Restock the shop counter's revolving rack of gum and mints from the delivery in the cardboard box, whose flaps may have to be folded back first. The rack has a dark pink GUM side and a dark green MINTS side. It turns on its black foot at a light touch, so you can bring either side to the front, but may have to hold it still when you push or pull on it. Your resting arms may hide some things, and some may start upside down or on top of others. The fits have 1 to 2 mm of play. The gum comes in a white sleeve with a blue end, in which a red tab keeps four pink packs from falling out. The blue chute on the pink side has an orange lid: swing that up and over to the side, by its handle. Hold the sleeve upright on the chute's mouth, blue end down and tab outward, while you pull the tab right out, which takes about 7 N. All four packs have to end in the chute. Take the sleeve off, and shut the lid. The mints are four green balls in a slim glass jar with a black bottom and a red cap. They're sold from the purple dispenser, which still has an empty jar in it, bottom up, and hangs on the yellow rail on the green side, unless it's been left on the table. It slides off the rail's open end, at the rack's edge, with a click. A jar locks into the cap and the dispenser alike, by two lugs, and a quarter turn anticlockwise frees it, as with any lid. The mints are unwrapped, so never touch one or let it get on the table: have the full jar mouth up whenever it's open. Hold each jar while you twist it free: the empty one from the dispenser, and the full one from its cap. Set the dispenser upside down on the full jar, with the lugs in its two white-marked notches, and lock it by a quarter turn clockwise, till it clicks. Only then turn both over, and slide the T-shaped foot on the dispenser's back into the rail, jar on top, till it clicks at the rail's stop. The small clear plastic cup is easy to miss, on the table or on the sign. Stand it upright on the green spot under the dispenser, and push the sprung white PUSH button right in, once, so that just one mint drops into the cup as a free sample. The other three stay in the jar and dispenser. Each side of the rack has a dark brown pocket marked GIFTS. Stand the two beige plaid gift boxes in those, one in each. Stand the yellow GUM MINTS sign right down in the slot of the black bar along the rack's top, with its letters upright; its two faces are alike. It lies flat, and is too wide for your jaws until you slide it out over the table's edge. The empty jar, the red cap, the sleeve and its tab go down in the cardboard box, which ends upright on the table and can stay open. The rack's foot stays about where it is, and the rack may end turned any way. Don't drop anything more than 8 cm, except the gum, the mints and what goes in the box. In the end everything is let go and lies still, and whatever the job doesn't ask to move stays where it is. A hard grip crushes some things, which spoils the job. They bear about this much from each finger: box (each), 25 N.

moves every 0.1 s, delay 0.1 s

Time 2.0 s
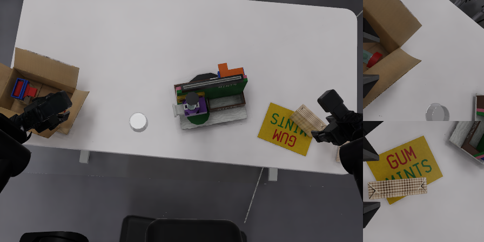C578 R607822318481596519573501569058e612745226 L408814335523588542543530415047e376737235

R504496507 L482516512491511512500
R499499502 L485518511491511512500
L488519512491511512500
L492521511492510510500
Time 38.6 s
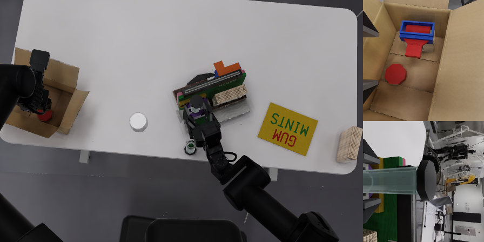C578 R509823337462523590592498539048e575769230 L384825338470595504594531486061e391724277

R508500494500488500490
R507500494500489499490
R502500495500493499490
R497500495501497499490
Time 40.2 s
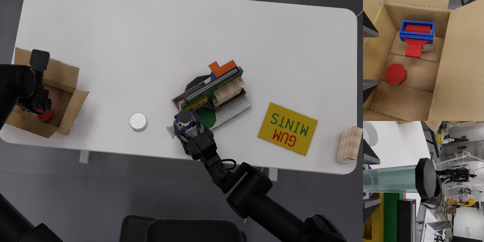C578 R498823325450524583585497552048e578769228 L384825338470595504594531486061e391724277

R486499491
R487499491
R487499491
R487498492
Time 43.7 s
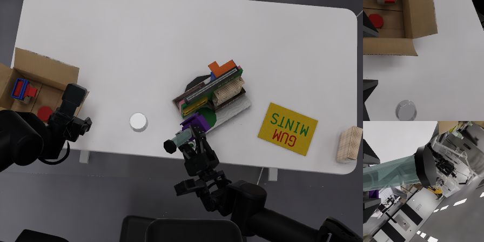C578 R503806316462499592562426525048e589765225 L427802322506587549589517458061e371711249

R512512511514502486490 L532500481507510495500
R509507499514502486490 L532501482507509495500
R508503491513502486490 L532503481507509495500
R504501493507501492490 L532503482507509495500
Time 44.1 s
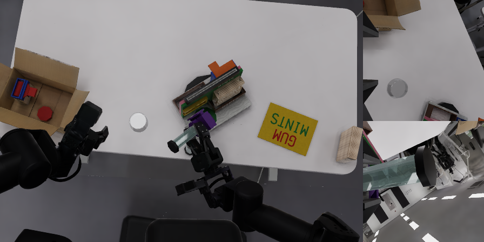C578 R506808316462488592546411507048e587765227 L440800317520579558584517448061e370711247

R503502498 L533504481506509494500
R504501500 L534504481507509494500
R503501500 L534505481507509495500
R503501501 L534506481506509495500
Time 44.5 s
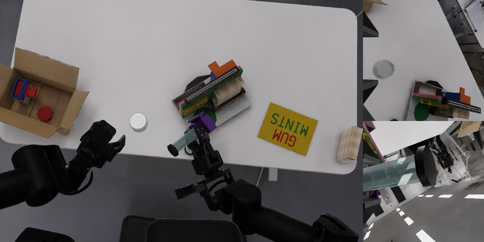C578 R506808316462487592544410506048e587765227 L454800311534569564578517440061e370715247

R503500501 L533505482507509494500
R502500500 L533504482507509494500e505520499
L531506482506509495500e506522499
L532506480506509495500
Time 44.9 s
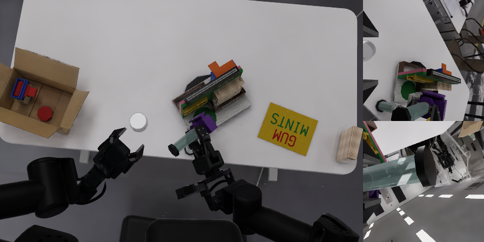C578 R507809316463487592544410506048e587765227 L468799305549557566570519432061e373722248

L531505481507508495500
L529503484506507495500
L524503486505507496500
L519501490504506497500
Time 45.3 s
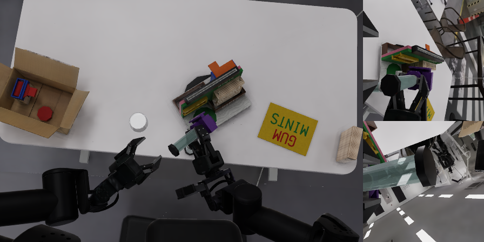C578 R507809316463487592544410506048e587765227 L480799299560546565564521426061e375729249

L510503494502503499500
L509502495502502499500
L509501494502503499500
L509501494502503499500
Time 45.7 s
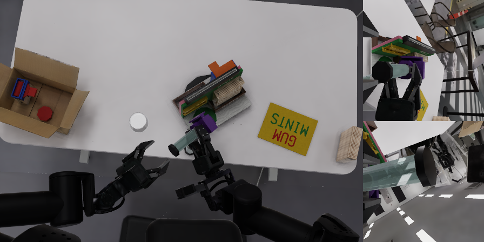C578 R507809316463487592544410506048e587765227 L485799297564542564561522424061e377732250

L507502496502502499500
L506502496501502499500
L506502496501502499500
L506501496502502499500
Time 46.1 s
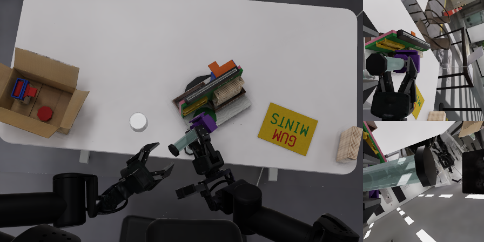C578 R507809316463487592544410506048e587765227 L488798295567539563559523423061e378734250

L506502495
L503503497
L501502498
L499502499
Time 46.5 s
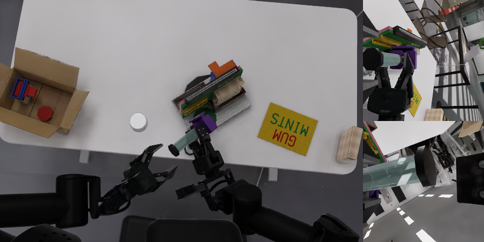C578 R507809316463487592544410506048e587765227 L490798294568538563558524422061e379735251

L499502499
L500502499
L499502499
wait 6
L503508505504502495500
L505514509507503492500
L503517505505501495500
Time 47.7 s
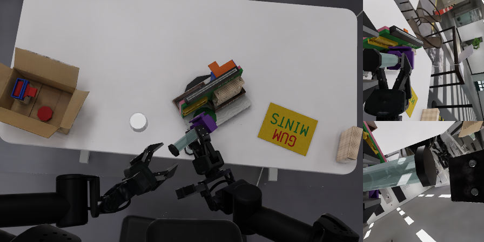C578 R507809316463487592544410506048e587765227 L490801296572530563558524422061e380738251

L506510505502501497500
L509506506
L508503508
L508501508501500499500
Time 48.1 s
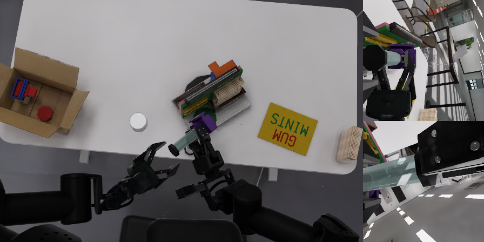C578 R507809316463487592544410506048e587765227 L493804298573527563558524422061e384742252

L506501507
L506500507
L507500507
L507500507
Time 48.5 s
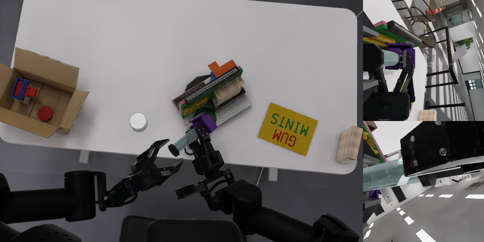C578 R507809316463487592544410506048e587765227 L495805300573527563558524422061e386744253

L504499505500500499460
L502498503501500499460
L501499502501500500460
L501499501500500500463
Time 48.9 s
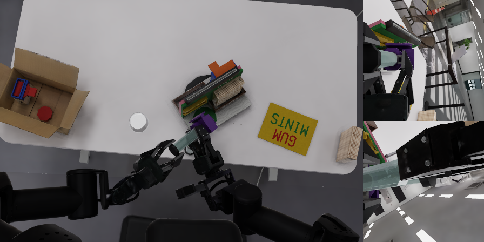C578 R507809316463487592544410505048e587765227 L496805301573526563558524422038e386745253

L501498501500500500463
L501499501500500500463
L501499501
hold
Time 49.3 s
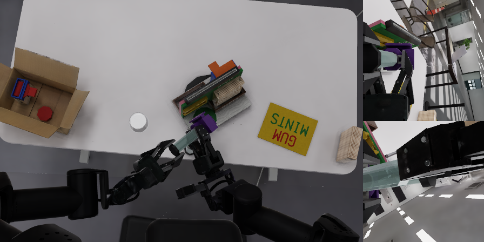C578 R507809316463488592544410505048e587765227 L496805301573527563558524423038e386744254

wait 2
L502496500498498503490
L503494500495497506490
L503493500495498506490
L502493500497498505490
L501495500494496497490
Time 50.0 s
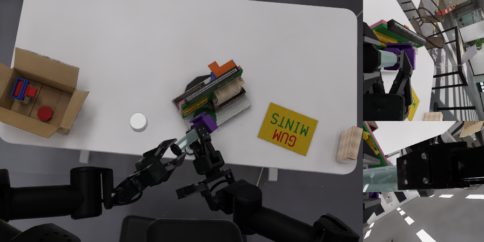C578 R507809316463488592544410505048e587765227 L497803301568537564559524423038e386743254

L500497500490494490490
L500500500484491483490
L500500500479488478490
L500501500478487477490
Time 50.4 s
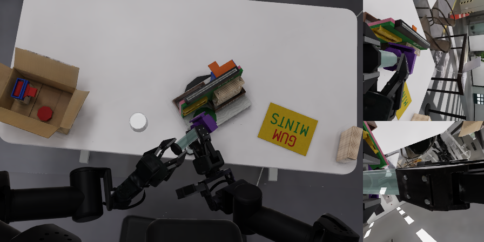C578 R507808316463487592544410505048e587765227 L497803301568537564571491430038e386745253

L500500500477487477490
L499500500477487477490
L499500500478487477490
L499500500478487477490
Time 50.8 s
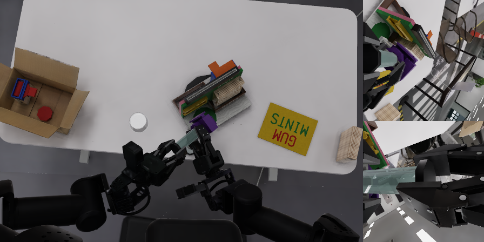C578 R507809316463487592544410505048e587765227 L497803301568537563571446455038e387748248

L500500499477486477490e503510483
L500499499477486477490e503510483
L499499499477486477490
L499499499483490482490
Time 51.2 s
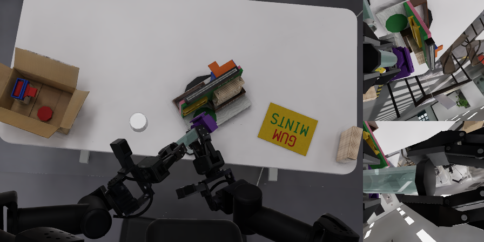C578 R507809316463488592543410506048e587765227 L497803301568537563552415494038e388751244

L500499500488493487490
L497498497494496493490
L495496495
L493496493
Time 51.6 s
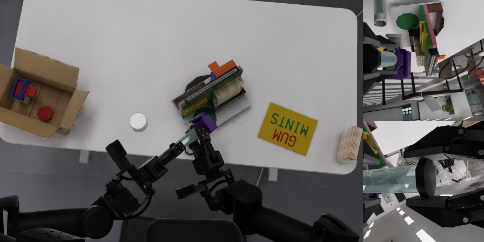C578 R507808315462487592544410505048e587765227 L496802300568536564542410507038e387751241

R502501501 L492495492
R502501501 L494497494
R501501501 L495498495
L495498494
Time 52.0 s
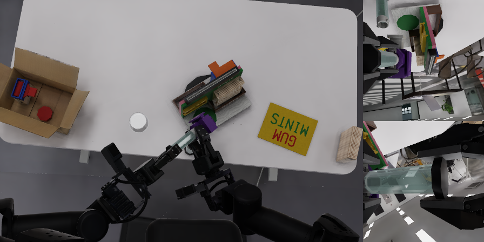C578 R507809315462487592544410505048e587765227 L494801299568536564542409506038e385749240

L495497493
L495498492
L495498493
L495498493
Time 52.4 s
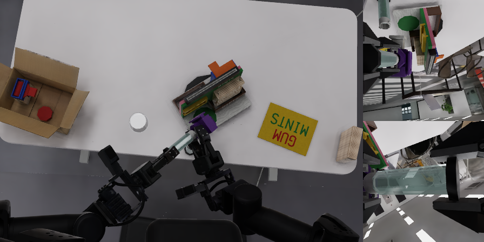C578 R507809315462487592544410506048e587765227 L492800297568536564542410506038e384748239

L497498496
L499500497
L499500498
L499500498
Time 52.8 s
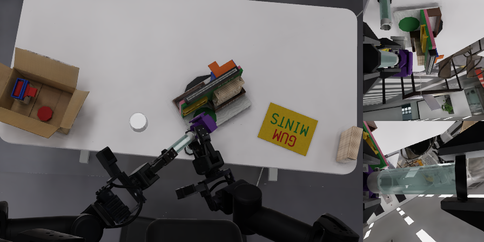C578 R507809316463487592544410506048e587765227 L491800296568536564542410506038e383747239

hold
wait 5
R504493501507499496490 L488500506503502506490
R508485502513497492490 L475500511506504512490
R510484502515497490490 L468499516507505514490
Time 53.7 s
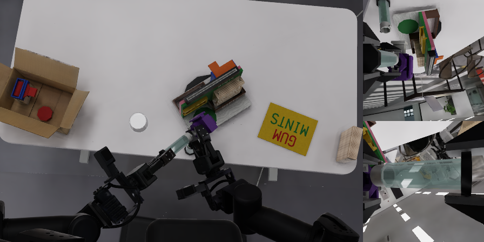C578 R508805316460481590539408498048e588765228 L487800297567539563549413502038e380743240

R510484501516497490490 L467497518507505514490
R508486499516496490490 L466495519508504513490
R508487499515496489490 L467495518507504512490
R508488499515497489490 L467495517506505512490
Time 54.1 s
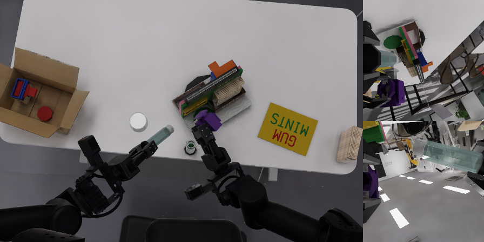C578 R511798315450467580523406475048e591762231 L472799304564546562565425488038e374729242

R506488498515496489490 L467494518506505511490
R505490498515496488490 L466494519506504511490
R505490499515497488490 L465495519505503511490
R504492499514497488490 L465494519505504511490
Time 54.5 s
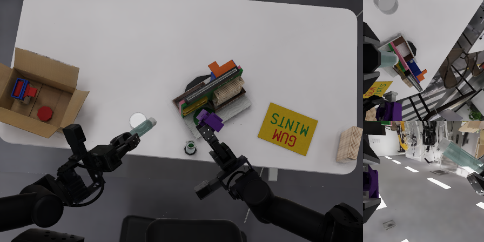C578 R512794314441461571510410459048e593759233 L461797309561550562573435479038e370719242

R503493499514497487490 L465493519505504511490
R502495500515497487490 L465493519504504510490
R501495501515497488490 L466494518504504510490
R500496502515498488490 L465494519504503510490
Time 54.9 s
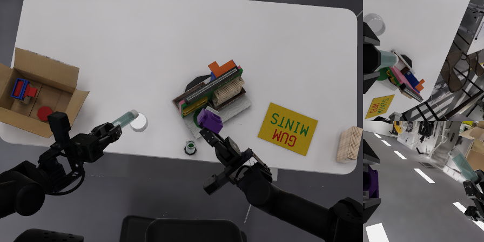C578 R513792314431459559496420440048e595757236 L449795315558555560580447471038e368710241

R497496502515498488490e499499504 L465493519504504510490
R495497502515498488490e497500505 L465493519504504510490
R496497504515499489490 L464494520504503510490
R494498504515498489490 L465494519503504509490
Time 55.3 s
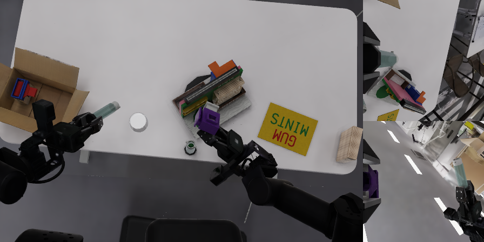C578 R511790314422461548485437424048e593757239 L436794322555559559584460463038e367703240

R493497505515498490490 L465494519502504509490
R491497505516498490490 L464495520503504510490
R490498504517497490490 L465495519503504510490
R488498504517497491490 L465497519502504510490
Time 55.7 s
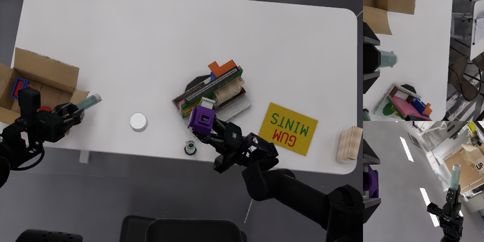C578 R507790316414464536480459411048e590756243 L423793328551565556585472455038e367700240

R487498504517497491490 L465498519501505510490
R486497503517496492490 L465500519501505511490
R486497503517496492490 L466501519501505511490e501503507
R484497502517495493490 L469507518500506511490
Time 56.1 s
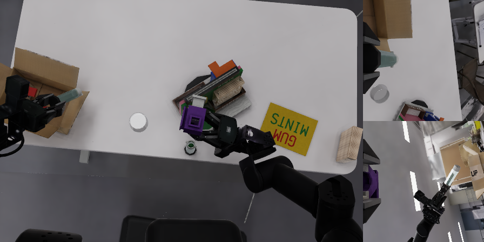C578 R502789317408468523481485403048e584756248 L410793335546572553584486447038e368701241

R484498501517495493490 L469515515498506513490
R490499501509497496490 L477523511496506512490
R498499502 L485525511496506511490
L494529508498504506490
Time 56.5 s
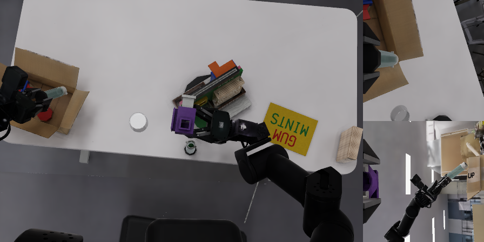C578 R498788317405471514485500401048e579756252 L399803338536582544579499438038e369709245

L499530507500501502490
L499534503
L500534500
L500522499
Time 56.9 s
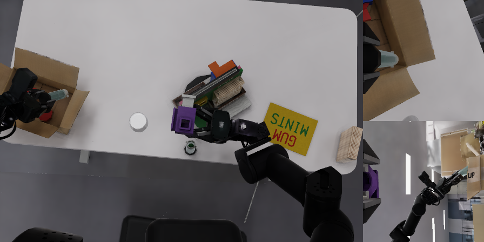C578 R498788318405471514485499401048e579756252 L399815340535583544578501437038e371718248

L500518500
L499517502
L499518500
L499515500
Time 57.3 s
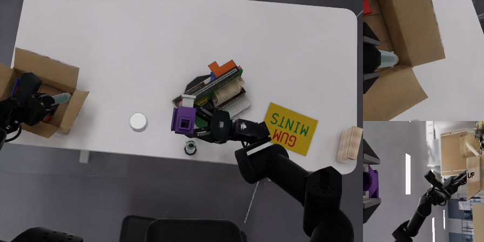C578 R498788318405471514485499401048e579756252 L399822340535583543578500437038e373724249

L499510500
L499508500
L498508501
L499508500
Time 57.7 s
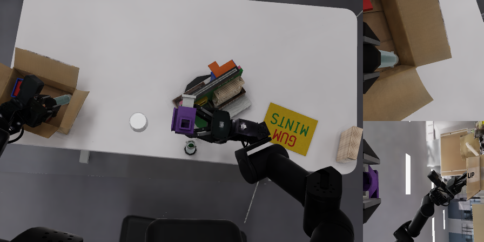C578 R498788318405471514485499401048e579756252 L399826340535583543578500437038e375727249

L499508500
L498508501
L498507500
L499503501500499500514
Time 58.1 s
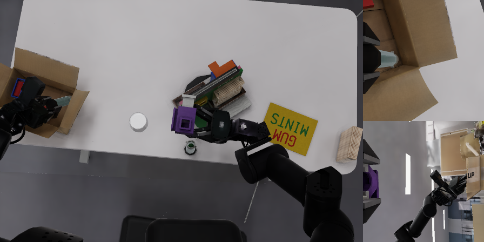C578 R498788318405471514485499401048e579756252 L399829340535583543578500437038e375729250

L499501501500499500514
L498500501500499500512
hold
hold
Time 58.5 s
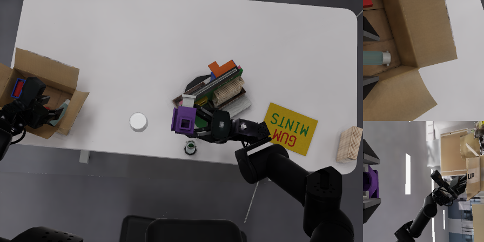C578 R498788318405471514485499401048e579756252 L399829340535583543578500438051e376729250

hold
hold
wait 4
L500485500
L500471500
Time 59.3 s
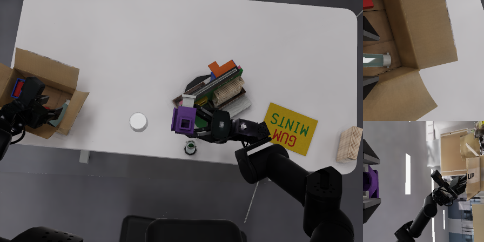C578 R498788318405471514485499401048e579756252 L399827339535583543579499439051e375726249

L500455501
L500448501
L500454499
L500464496
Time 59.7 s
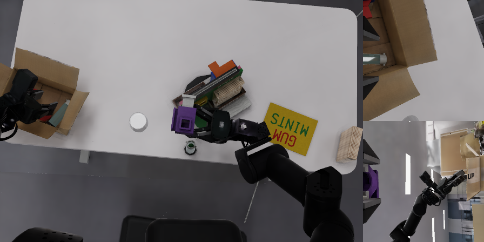C578 R498788318405471514485499401048e579756252 L399809340535583544579500439051e371715247

L510480488
L518489485
L528500481
L531505481
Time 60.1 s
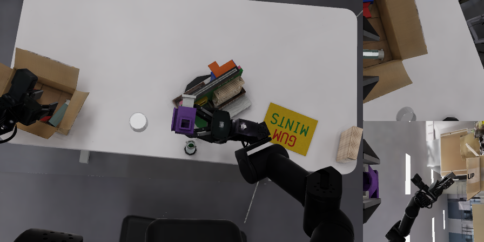C578 R498788318405471514485499401048e579756252 L405803335534583545579501439051e369708245

L534508482502502499500
L533509484505503500500
L533512483506503500500
L534512484507502499500
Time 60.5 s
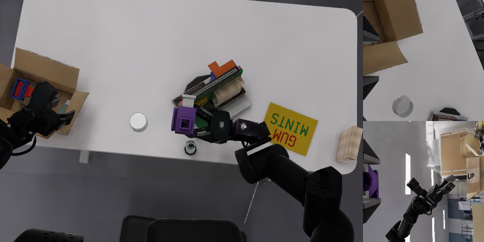C578 R498788318405471514485499401048e579756252 L418806330535579551578506438051e369708244

L534513483507502498500
L535514483507502498500
L534515484506502497500
L536514484505502497500
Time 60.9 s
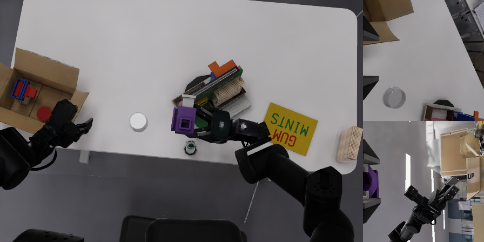C578 R498788318405471514485499401048e579756252 L430810325537572559577511437051e369714243

L534514485505501497500
L536514485506501496500
L534515485505500497500
L533516485504500497500
